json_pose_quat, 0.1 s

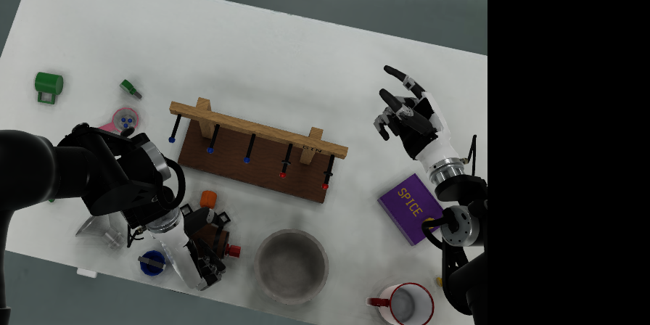R 577 -118 185, 47 64 61, 81 -3 -59, 69, tips -57 121 165, -62 205 178, -59 123 127, -78 125 114, -99 131 105. L 285 72 35, 45 -47 -76, -88 -6 -48, 63, tips 5 105 197, 2 199 198, 20 129 150, 41 136 144, 62 141 138. Camera 199 -2 1002, 23 7 -97, 28 -96 0
{"right": {"position": [0.577, -0.118, 0.185], "rotation": [0.696, -0.440, -0.023, -0.566], "gripper": 0.069, "thumb": [-0.057, 0.121, 0.165], "index": [-0.062, 0.205, 0.178], "middle": [-0.059, 0.123, 0.127], "ring": [-0.078, 0.125, 0.114], "little": [-0.099, 0.131, 0.105]}, "left": {"position": [0.285, 0.072, 0.035], "rotation": [0.002, -0.640, 0.686, -0.346], "gripper": 0.063, "thumb": [0.005, 0.105, 0.197], "index": [0.002, 0.199, 0.198], "middle": [0.020, 0.129, 0.150], "ring": [0.041, 0.136, 0.144], "little": [0.062, 0.141, 0.138]}}

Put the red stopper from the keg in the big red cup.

{"left": {"position": [0.284, 0.073, 0.034], "rotation": [0.002, -0.639, 0.687, -0.346], "gripper": 0.061}}
